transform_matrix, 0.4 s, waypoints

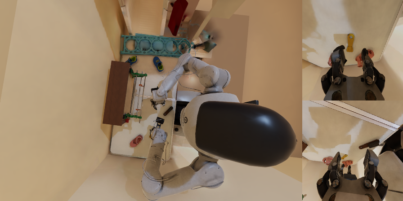R 258 -75 120, -5 23 -97, -96 -29 -2, 73. L 244 170 98, 1 8 -100, -97 23 1, 48. Camera 323 -55 1189, 1 -4 -100, -99 -12 0
right matrix: 0.286 -0.957 -0.052 0.258 -0.929 -0.290 0.232 -0.075 -0.237 -0.018 -0.971 0.120; gripper: 0.073
left matrix: -0.229 -0.973 0.009 0.244 -0.970 0.229 0.080 0.170 -0.080 0.010 -0.997 0.098; gripper: 0.048

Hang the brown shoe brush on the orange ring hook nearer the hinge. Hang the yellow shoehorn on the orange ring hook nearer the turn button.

right matrix: 0.544 -0.819 -0.184 0.189 -0.787 -0.574 0.227 -0.054 -0.291 0.022 -0.956 0.097; gripper: 0.074
left matrix: -0.357 -0.931 -0.073 0.269 -0.914 0.365 -0.178 0.206 0.192 0.003 -0.981 0.079; gripper: 0.050
